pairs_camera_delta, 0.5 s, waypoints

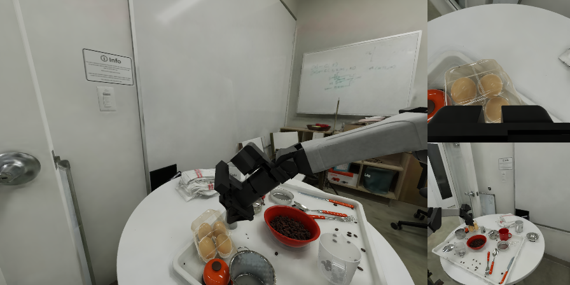R 51 231 468, -64 67 39, 6 -46 89, 0. Camera 426, 1 -97 -24

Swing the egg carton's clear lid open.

position x=+6 y=+16 z=+1 rotation rx=-0.6 ry=+0.3 rz=-1.5
